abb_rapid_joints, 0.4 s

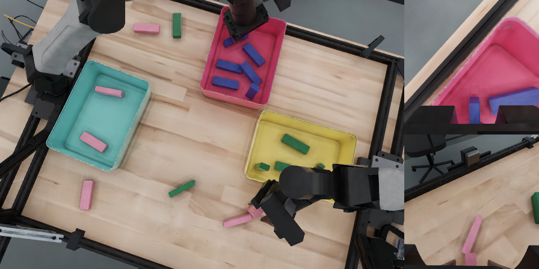R joints 14 83 36 1 -31 -29, -146 -156 57, -65 45 -62, 57 82 1, 45. L joints 33 143 127 -56 -3 -9, 285 33 30, 21 -22 -95, -73 -69 0, 12. Camera -119 1 710, 16 5 -99, 31 -95 0
T_ROB_R: MoveAbsJ [14.0,83.5,35.8,1.1,-31.4,-29.2], vmax, fine, tool0;
T_ROB_R: g_MoveTo 44.9;
T_ROB_L: MoveAbsJ [33.1,143.0,126.6,-56.0,-3.0,-9.4], vmax, fine, tool0;
T_ROB_L: g_MoveTo 11.9;

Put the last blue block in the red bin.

T_ROB_R: g_MoveTo 44.7;
T_ROB_L: MoveAbsJ [33.0,143.0,125.9,-56.0,-2.5,-9.2], vmax, fine, tool0;
T_ROB_L: g_MoveTo 0.0;
